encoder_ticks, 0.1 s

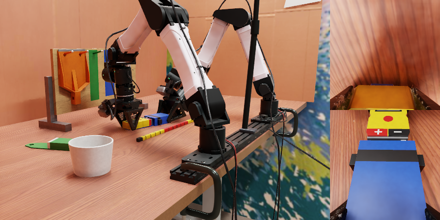R joints 13 111 45 6 -47 -51, 334 -53 14, 19 79 -59, 97 -24 -1, 59. L joints -19 124 88 -55 5 -94, 376 106 15, -3 -7 -100, 97 -25 -1, 52. Camera -320 965 277, 53 -83 -19, -84 -54 0
2197,3307,2566,2121,1519,1466,59,1828,3455,3049,1423,2099,973,52

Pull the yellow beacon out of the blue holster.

2196,3304,2568,2124,1507,1465,18,1895,3433,3037,1410,2107,1036,10
